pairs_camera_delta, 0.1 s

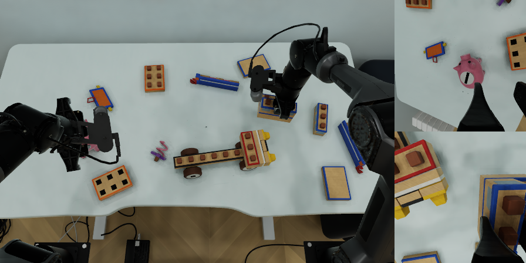R 222 -71 830, -1 40 91, 18 -90 40, 31. L -252 10 673, 1 6 100, 16 98 -6, 42. Camera 854, 1 -40 -92

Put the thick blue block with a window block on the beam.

R: position x=-34 y=-3 z=-38 rotation rx=+0.4 ry=+4.8 rz=+10.9 grip=-31 | L: position x=+0 y=+0 z=+0 rotation rx=-0.1 ry=-0.1 rz=+0.0 grip=-1
